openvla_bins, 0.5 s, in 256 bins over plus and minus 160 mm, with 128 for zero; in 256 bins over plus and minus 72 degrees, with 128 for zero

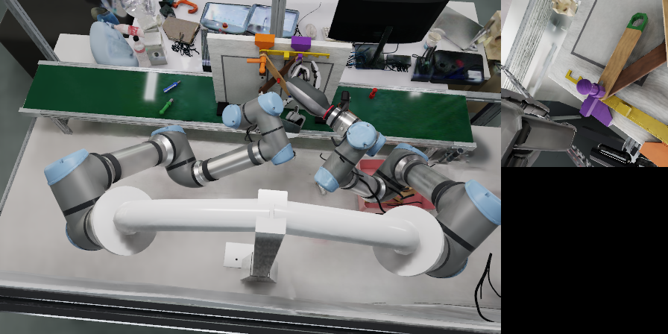R 189 -353 1223, 18 -80 57, -98 -19 4, 27, tips -36 108 200, -34 151 201, -24 122 123, -46 121 109, -64 115 91. L 172 -252 1423, 21 -81 54, 57 55 61, 33, tips 40 106 197, 36 154 198, 26 121 119, 47 120 105, 66 113 87. Camera 1623, 0 -40 -92

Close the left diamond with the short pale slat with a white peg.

216 162 174 155 151 151 89 128 127 128 128 128 128 128 128 128 128 128 128 128 128 128 128 128 128 128 128 128 98 128 128 128 128 128 128 128 128 128 128 128 128 128 128 128
